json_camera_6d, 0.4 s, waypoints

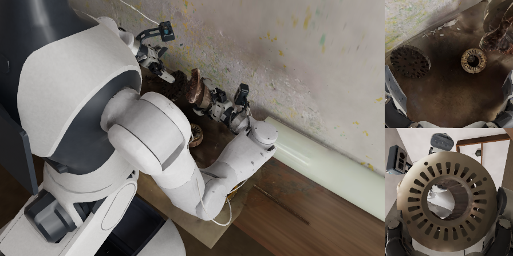R 25 -114 1259, -71 -63 32, -25 65 72, 97. L -70 -194 1285, 73 27 62, 25 74 -62, 126. Camera 1114, 0 -66 -75
{"right": {"position": [0.025, -0.114, 1.259], "rotation": [0.658, -0.427, 0.621, -0.251, 0.652, 0.715], "gripper": 0.097}, "left": {"position": [-0.070, -0.194, 1.285], "rotation": [0.632, -0.614, -0.472, 0.254, 0.740, -0.623], "gripper": 0.126}}

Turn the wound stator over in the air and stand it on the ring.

{"right": {"position": [0.028, -0.116, 1.249], "rotation": [0.553, -0.285, 0.783, -0.538, 0.596, 0.597], "gripper": 0.057}, "left": {"position": [-0.054, -0.187, 1.251], "rotation": [0.646, -0.574, -0.503, 0.172, 0.751, -0.637], "gripper": 0.126}}
